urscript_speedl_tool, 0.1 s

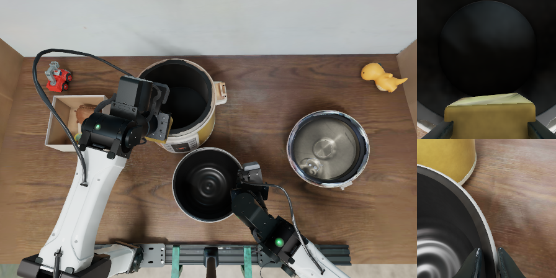R 95 710 95, -15 58 80, 98 1 18, 14. L -142 601 227, 13 89 43, 97 -1 -26, 46. Camera 858, -1 96 27, 100 1 0

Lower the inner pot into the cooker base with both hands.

speedl(in_tool([0.000, 0.000, 0.000, 0.00, 0.00, 0.00]), a=5) # right
rq_move(243) # right
speedl(in_tool([0.015, -0.066, -0.081, 0.05, 0.13, -0.09]), a=5) # left
rq_move(156) # left
